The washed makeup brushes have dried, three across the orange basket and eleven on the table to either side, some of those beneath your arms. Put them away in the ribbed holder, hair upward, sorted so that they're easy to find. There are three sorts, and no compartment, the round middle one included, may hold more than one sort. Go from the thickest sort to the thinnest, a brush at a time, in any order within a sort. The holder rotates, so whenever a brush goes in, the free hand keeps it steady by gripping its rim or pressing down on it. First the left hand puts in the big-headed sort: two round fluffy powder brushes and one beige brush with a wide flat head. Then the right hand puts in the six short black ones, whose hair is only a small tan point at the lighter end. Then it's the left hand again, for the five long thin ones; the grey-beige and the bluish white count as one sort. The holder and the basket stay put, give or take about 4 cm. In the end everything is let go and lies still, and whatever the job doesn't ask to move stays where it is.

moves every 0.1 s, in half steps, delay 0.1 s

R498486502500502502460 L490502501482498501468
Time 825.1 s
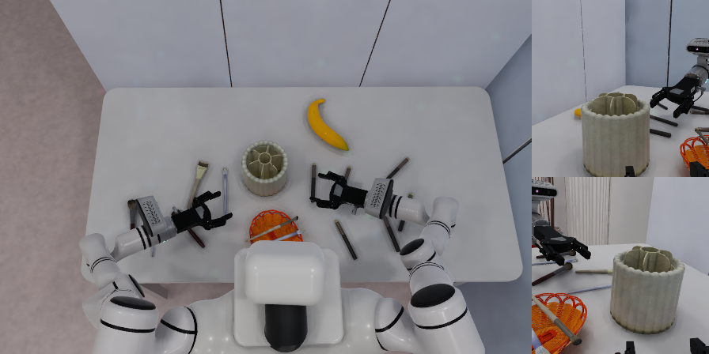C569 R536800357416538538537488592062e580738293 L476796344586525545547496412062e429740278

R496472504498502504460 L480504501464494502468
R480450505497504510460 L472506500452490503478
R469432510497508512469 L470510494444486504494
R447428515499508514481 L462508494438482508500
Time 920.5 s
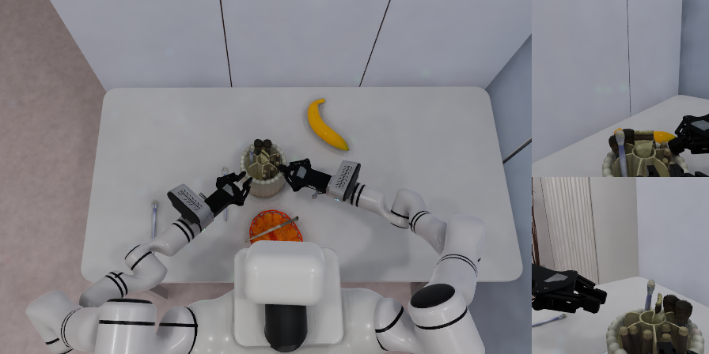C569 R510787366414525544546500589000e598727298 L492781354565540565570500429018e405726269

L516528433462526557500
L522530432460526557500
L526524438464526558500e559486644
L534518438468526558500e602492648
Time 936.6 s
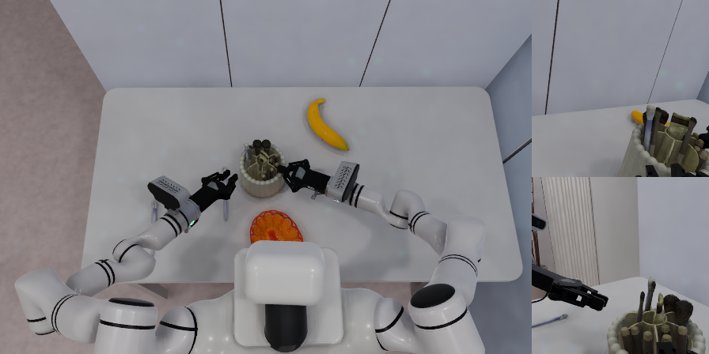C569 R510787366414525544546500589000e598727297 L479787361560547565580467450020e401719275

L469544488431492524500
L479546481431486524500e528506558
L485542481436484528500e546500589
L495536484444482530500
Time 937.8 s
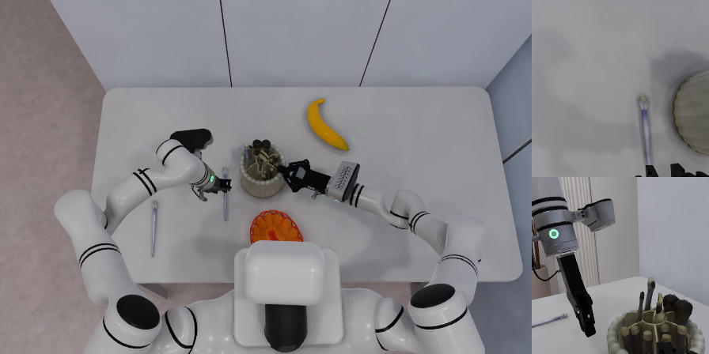C569 R510787366414526544546500589000e598727297 L472802356517598513599483502020e421711309

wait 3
L501516516
L502530532
L509540548
L516548557
L517544543500498498500
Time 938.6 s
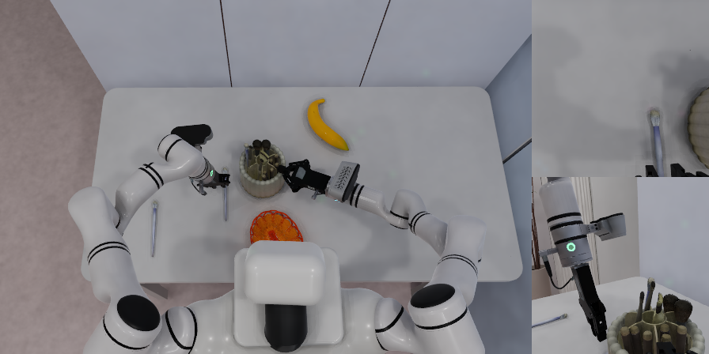C569 R510787366414526544546500589000e598727297 L470811365515598513599484502020e428713311

L522536525
L519526511
L514518505
L512514503500500498491
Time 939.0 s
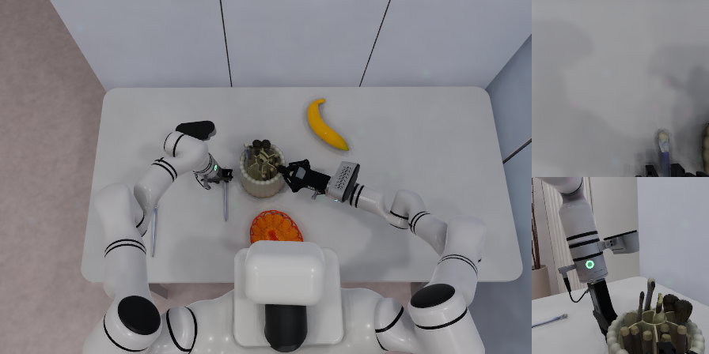C569 R510787366414526544546500589000e598727297 L472816368515598513599484503020e436715313

L506512502500500498491
L506508500500500498483
L506504502500500498488
L502500502500500500494
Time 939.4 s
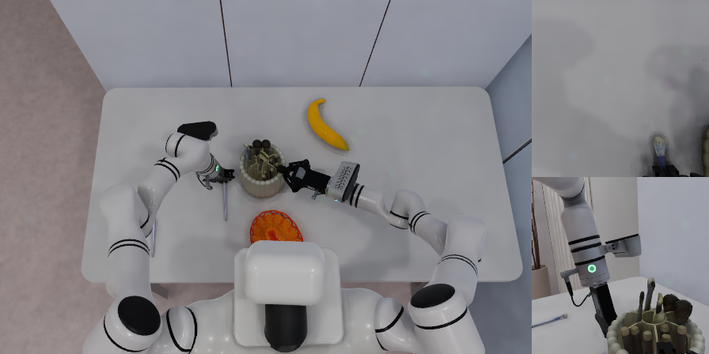C569 R510787366414526544546500589000e598727297 L473818369516598513598483503007e438715313

L502500502500500500494
L502500500500500500494
hold
hold
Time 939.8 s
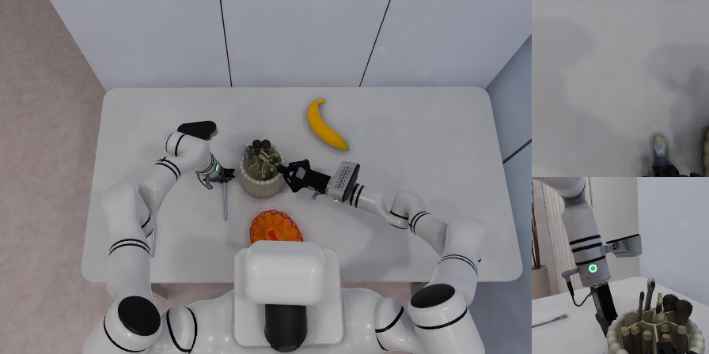C569 R510787366414526544546500589000e598727297 L473818369516598513598483504007e438715313

hold
hold
L498484498
L498468498
L496444504516510493494
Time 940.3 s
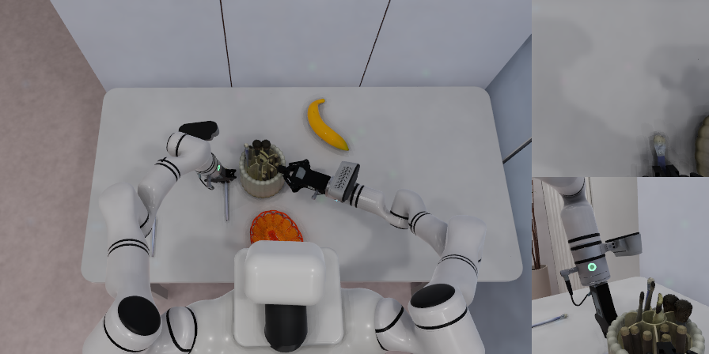C569 R510787366414526544546500589000e598727297 L475815368517598513598482503007e433715311

L498430506531520488494
L494416502545526485494
L496404502553528483494
L506392498561530480494
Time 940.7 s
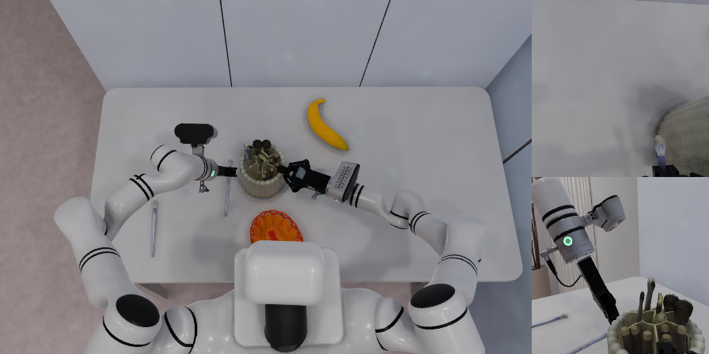C569 R510787366414526544546500589000e598727297 L479797368534587536593473477007e415715300

L512386497565530480494e418520379
L524382492569528480494e446534373
L529386488569522480494
L537394484567520482494
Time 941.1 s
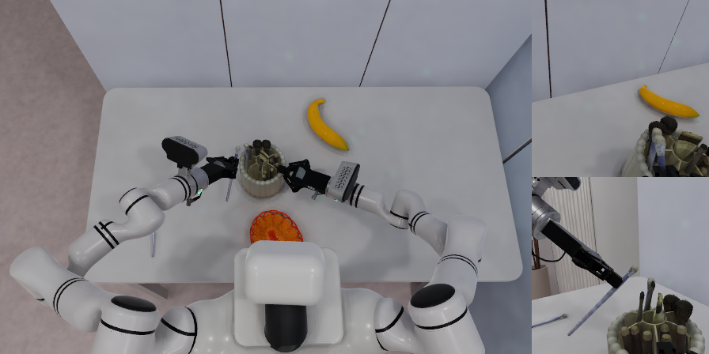C569 R510787366414526544546500589000e598727297 L486772367556555562581480445007e402718280

L543396485567518482494
L547412485563516482494
L547426489559512482494
L542456493551508483494
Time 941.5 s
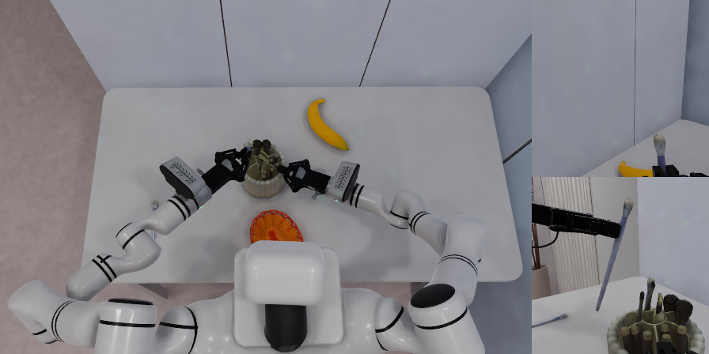C569 R510787366414526544546500589000e598727297 L495753365568516571572501431007e403724269

L540474493545506483494
L524490496523504490494e525522518
L514488499508502495494e505502516
L500492504
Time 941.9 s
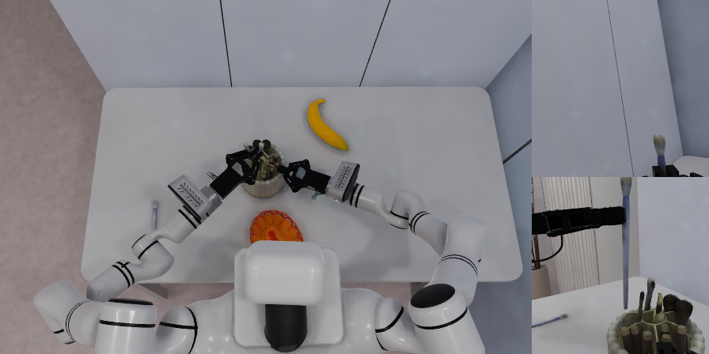C569 R510787366414526544546500589000e598727297 L500750364571496571571509430007e408729269

hold
hold
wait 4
R500504500 L498510500
R502510500 L496522500
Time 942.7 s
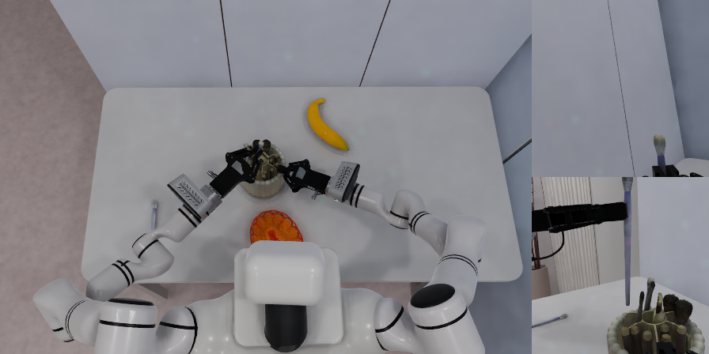C569 R510786366414525544546500589000e598727297 L500751364571496571571509430007e409730270

R502508500 L494556502
R500508500 L496580500498502498494
R502508500 L498596500
R502508500 L500594500
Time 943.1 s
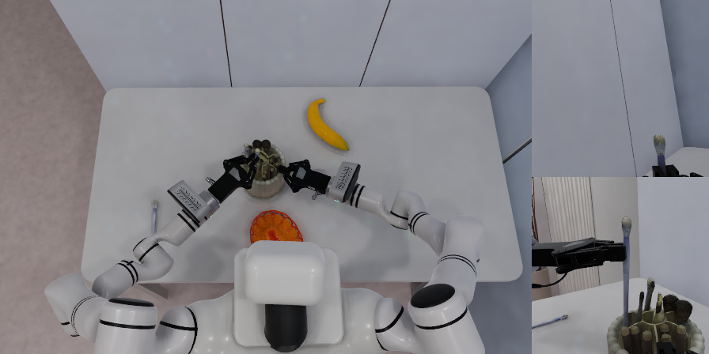C569 R510786366414525544546500589000e597728297 L497767365571498571571509430007e414733274

R502508500 L506578498
R502508500 L510556495
R502508500 L512526497
R502508500 L512510497
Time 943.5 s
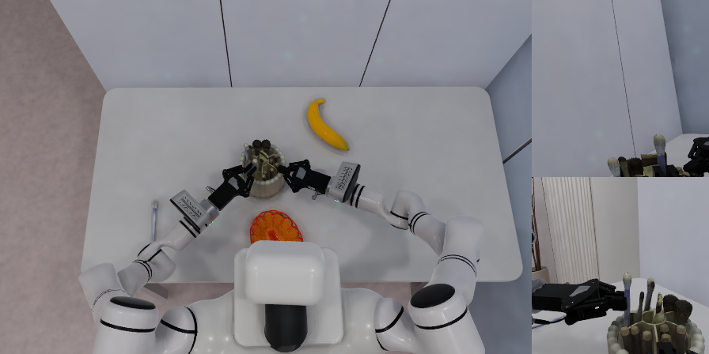C569 R510786366414525544546500589000e597728297 L496780365571498571571509430007e424737278

R502508500 L508504497500500498514
R502508500 L504510498500500500512
R502508500 L497504492500500500510
R502508500 L493498486
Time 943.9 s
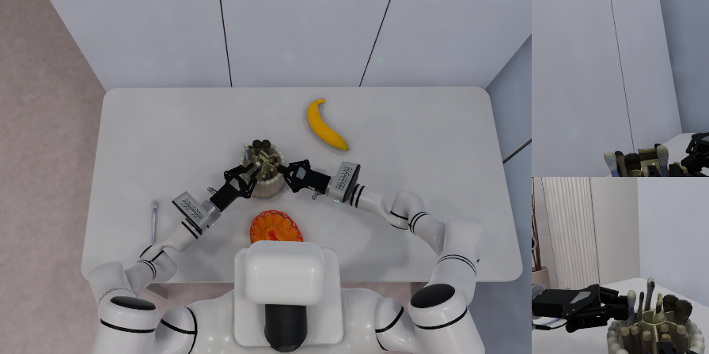C569 R510786366414525544546500589000e597728297 L497780364571497571571509430017e425738278

R502508500 L474496472
R502508500 L459494463
R500504500 L441502462482496507500
R500500500 L428512465467490514500
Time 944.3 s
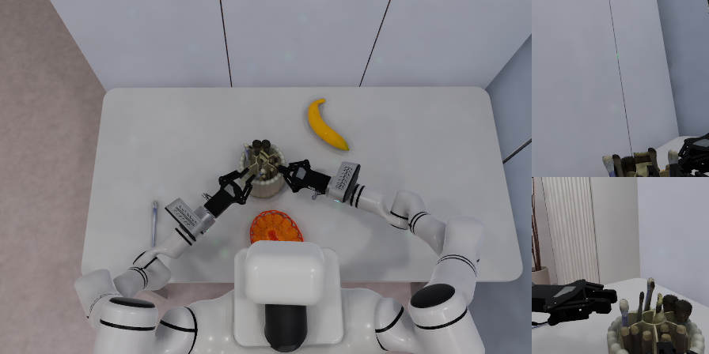C569 R510787366414525544546500589000e597727297 L492778358571500570570506429018e416734272

R500500502 L404526466451484521500
L396536467441482524500
L388540467436480526500
L386544467432480526500
